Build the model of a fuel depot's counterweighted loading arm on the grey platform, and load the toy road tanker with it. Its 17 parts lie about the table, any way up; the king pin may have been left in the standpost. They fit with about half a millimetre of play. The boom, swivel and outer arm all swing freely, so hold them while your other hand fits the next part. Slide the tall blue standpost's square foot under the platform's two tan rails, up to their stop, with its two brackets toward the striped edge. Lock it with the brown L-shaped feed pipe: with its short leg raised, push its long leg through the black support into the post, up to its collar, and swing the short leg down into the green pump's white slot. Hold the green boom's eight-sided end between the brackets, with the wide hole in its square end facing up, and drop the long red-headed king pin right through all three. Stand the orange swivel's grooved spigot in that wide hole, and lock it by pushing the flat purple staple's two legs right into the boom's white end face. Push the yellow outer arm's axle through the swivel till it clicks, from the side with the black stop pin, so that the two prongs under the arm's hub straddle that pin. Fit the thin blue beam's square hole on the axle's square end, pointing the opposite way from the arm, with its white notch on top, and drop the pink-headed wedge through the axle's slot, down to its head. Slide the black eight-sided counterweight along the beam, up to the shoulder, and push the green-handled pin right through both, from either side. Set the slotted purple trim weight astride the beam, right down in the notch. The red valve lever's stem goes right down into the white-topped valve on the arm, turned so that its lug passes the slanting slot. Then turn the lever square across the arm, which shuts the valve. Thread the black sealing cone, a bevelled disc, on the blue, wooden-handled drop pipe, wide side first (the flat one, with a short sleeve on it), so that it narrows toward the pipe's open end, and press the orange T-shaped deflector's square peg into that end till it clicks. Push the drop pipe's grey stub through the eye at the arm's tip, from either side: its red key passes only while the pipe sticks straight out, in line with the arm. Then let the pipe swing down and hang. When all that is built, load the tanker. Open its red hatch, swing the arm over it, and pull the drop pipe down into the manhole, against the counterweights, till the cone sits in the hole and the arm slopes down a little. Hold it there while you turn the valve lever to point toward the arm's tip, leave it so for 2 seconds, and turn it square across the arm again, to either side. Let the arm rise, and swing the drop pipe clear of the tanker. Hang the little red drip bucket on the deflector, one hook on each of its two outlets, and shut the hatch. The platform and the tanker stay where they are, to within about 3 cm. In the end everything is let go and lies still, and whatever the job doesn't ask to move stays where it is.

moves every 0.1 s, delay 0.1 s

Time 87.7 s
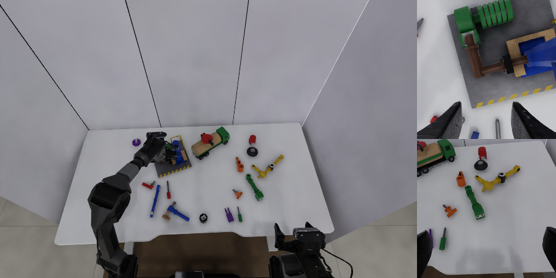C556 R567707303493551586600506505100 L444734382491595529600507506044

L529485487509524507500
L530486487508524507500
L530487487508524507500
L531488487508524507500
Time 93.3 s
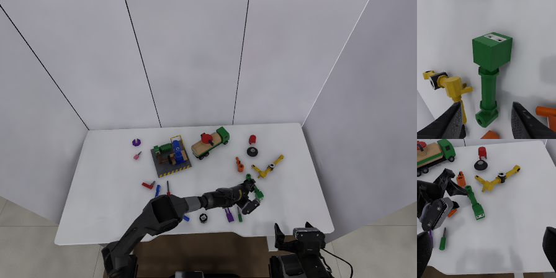C556 R567707303493551586600506505100 L544751354555571544438570466044

hold
L504503505501500500488
L508505510502500500488
L511511511501500500494
L510515510
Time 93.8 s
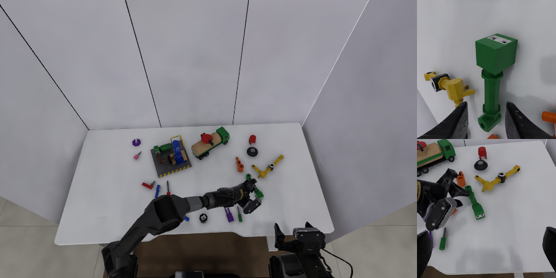C556 R567707303493551586600506505100 L546752355556570545438571467033

L508516507498500501500
L505512504
L504509504
L503507504
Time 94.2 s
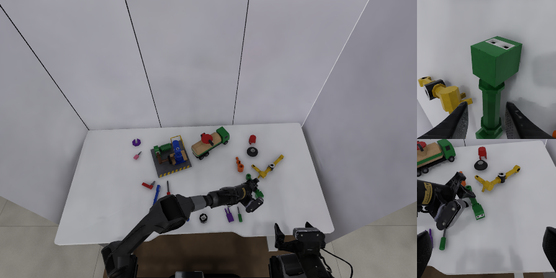C556 R567707303493551586600506505100 L549757358556570544438571466033

L503508504
L502508504
L502508504
L501508505
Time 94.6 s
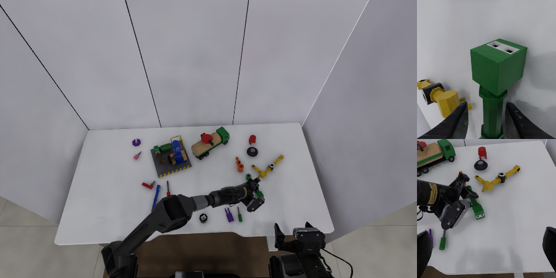C556 R567707303493551586600506505100 L551759359557570543438571467033

L501507504
L499505503
L497503501
L497502501500499501467
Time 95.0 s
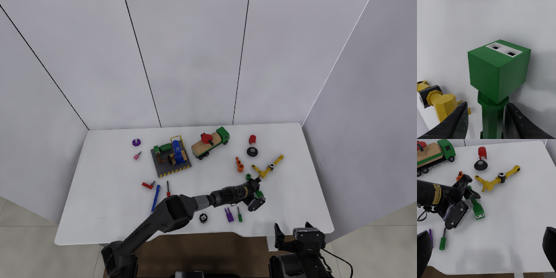C556 R567707303493551586600506505100 L552760360557570543438571467033

L497502501500499501467
L497501500499499501481
L497501500500499501483
L497501500500500501483
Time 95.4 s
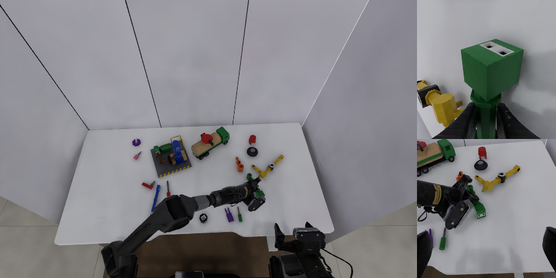C556 R567707303493551586600506505100 L552760360557570543439571466018

L498500500500500501483
hold
L498500500
hold
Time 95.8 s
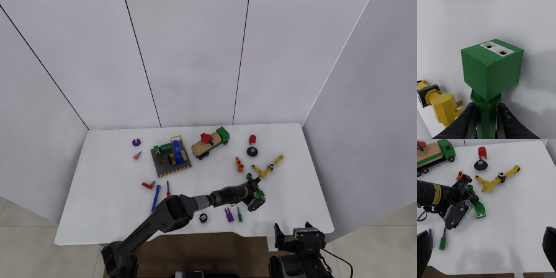C556 R567707303493551586600506505100 L552760360556570544438571466018

hold
hold
hold
hold
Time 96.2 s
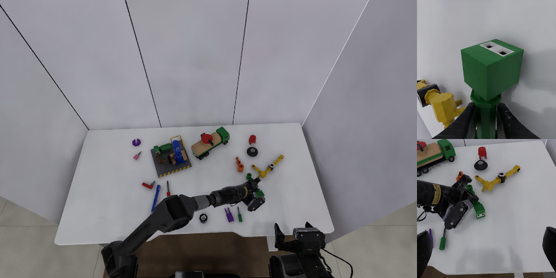C556 R567707303493551586600506505100 L551760360556570544438571466018

L500487501501500500490
L501473501502500499490
L508466496500501495490
L517462490499502491490
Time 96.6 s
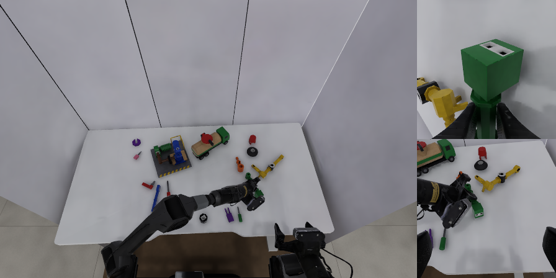C556 R567707303493551586600506505100 L550757360555571544437570466018

L524463486498503487490
L529464483498504485490
L532461482499504483490
L534457482500504481490
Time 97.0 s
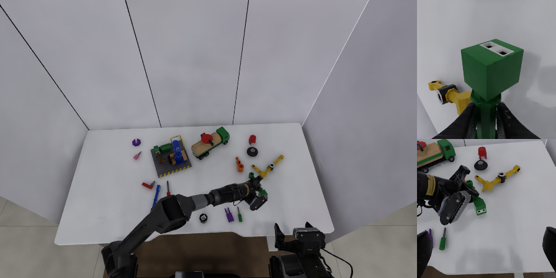C556 R567707303493551586600506505100 L555751356561568540443573463018

L532452480500504480490
L530449479499504480490
L524446476499503481490
L518447474500503482490
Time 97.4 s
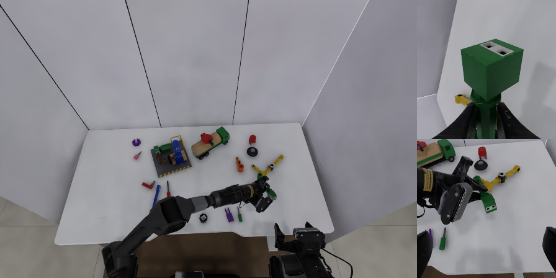C556 R567707303493551586600506505100 L562740350572558537454581463018

L512446475502503482490
L508445477505504482490
L505444477506505481490
L503444477506505481490
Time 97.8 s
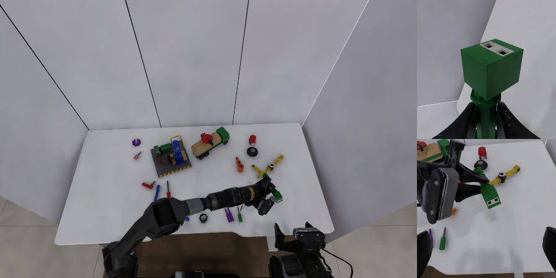C556 R567707303493551586600506505100 L562728345580549535463586464018

L497450478508504483490
L493457480508504485490
L484477487507504492490
L478495492506503499490
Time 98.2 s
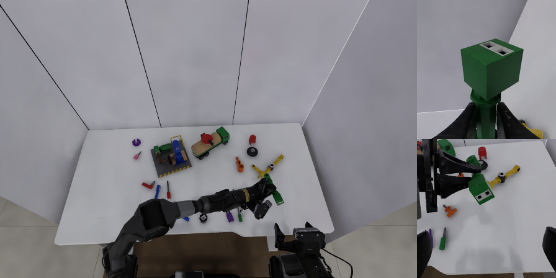C556 R567707303493551586600506505100 L559717339587537533473591470018

L475507496505503504490
L474512498504502505490
L472512499504502505490
L471511497504503505490
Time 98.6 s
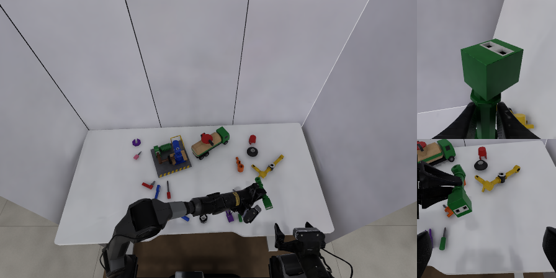C556 R567707303493551586600506505100 L549724337584543532464590474018

L482502498504503502490
L482502496504503502490
L479505494503503502490
L480505494503503502490
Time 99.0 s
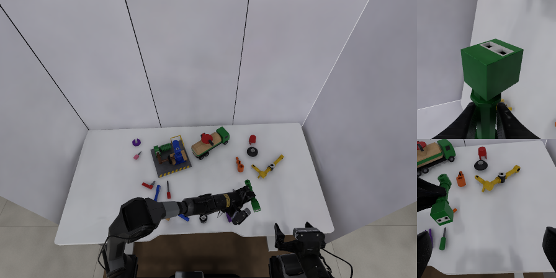C556 R567707303493551586600506505100 L538730336580551531455586476018

L476505498501501501490
L472503504499498500490
L476499505498497498490
L480493510496494495490
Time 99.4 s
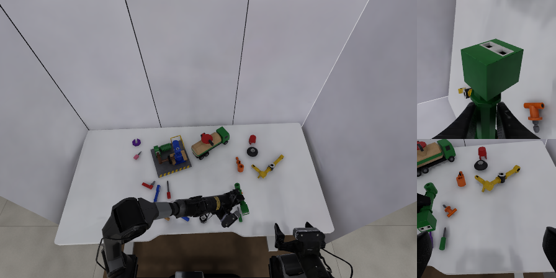C556 R567707303493551586600506505100 L529735336577556531450583475018

L485488513495493492490
L488485515495492491490
L495486510497495492490
R498499501499499501460 L497487508498496493490
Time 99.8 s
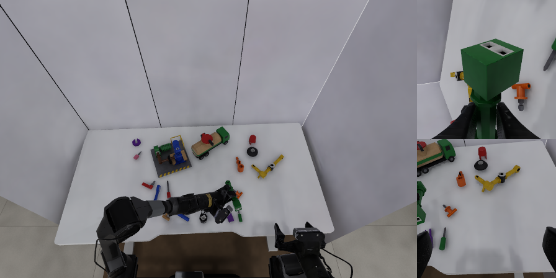C556 R567707303493551586600506505100 L521735341575556535455582465018

R496498501499499503460 L497488507498496493490
R494497501498499503467 L497489507499496493490
R494497501498499503487 L497488507499496493490
R494496501499498503500 L498488507499496493490
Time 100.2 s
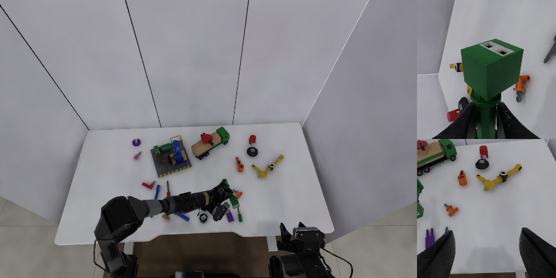C556 R566707304491552585600508505054 L519734342574556537458582461018

R494496501499499503500 L499488507499497493490
R494495502499499504500 L499488507498497493490
R495495502499499503500 L500488506498497493490
R497495502 L502489503500499495490
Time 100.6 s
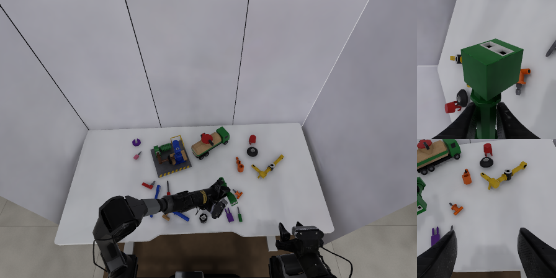C556 R565707304490554584599510506054 L516734344574555539462581456018

R498496501 L505489501501500495490
R498496501 L506490500502501495490
R498496501 L506490500502501496490
R498496501 L506490501502501496490
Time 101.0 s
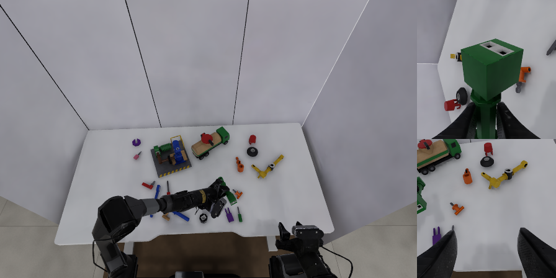C556 R565706304489554584599510506054 L516733344574555539463582456018

R498497501 L505491501501500496490
R499498501 L504493501501500497490
L503495501
L501497502
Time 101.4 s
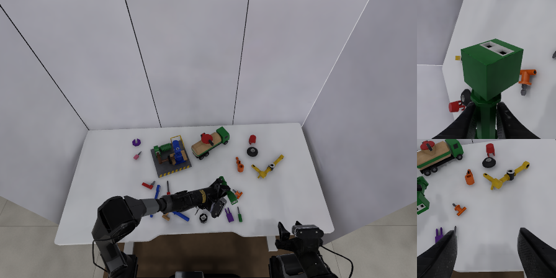C556 R564706304488553584599511507054 L517732345576553539465583457018

L501498501
L501498501
R491496502497498506500 L488497508496494497490
R481492504493496512500 L475497516492488494490
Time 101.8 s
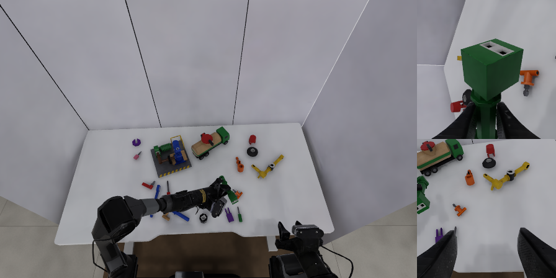C556 R564705304488554584599512507054 L517731345576552540466583457018

R472487506490495517500 L464498520488484492490
R467485507489495519500 L459501520487482491490
R465484507488495520500 L458501518486482491490
R465484507487495520500 L458501516487483491490
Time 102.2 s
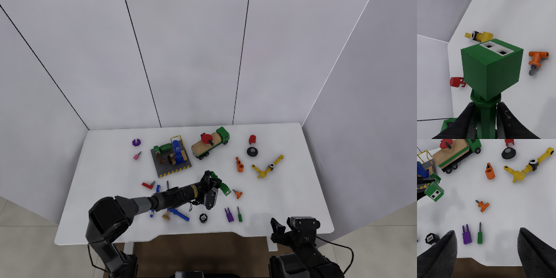C556 R554701307472559575594532510054 L505729353572549548485579441018

R465484508486496520500 L458501514487483490490
R466484508485497520500 L458502511488483490490
R465485508485497519500 L460501509489483489490
R465486506484496518500 L461500508490483488490
